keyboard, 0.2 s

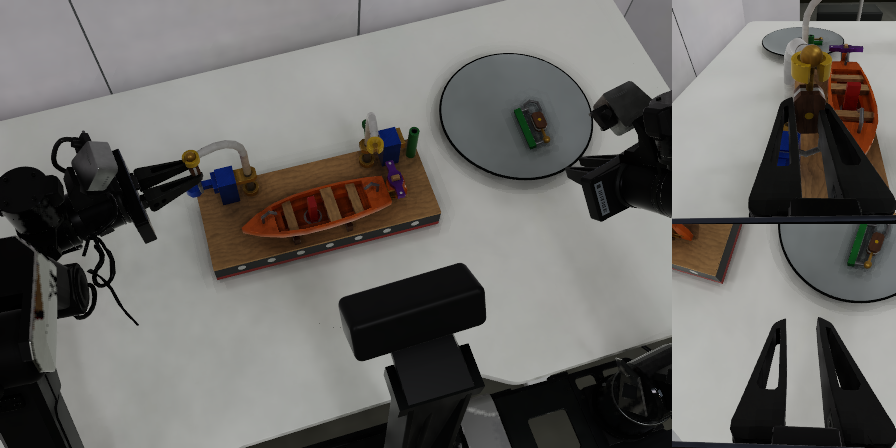R 283 715 433, -37 71 60, 85 0 52, 20. L -176 753 448, 90 0 44, 44 1 -90, 17. Camera 902, 0 89 45, 100 0 0

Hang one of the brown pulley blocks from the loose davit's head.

L> d12 s11 x17
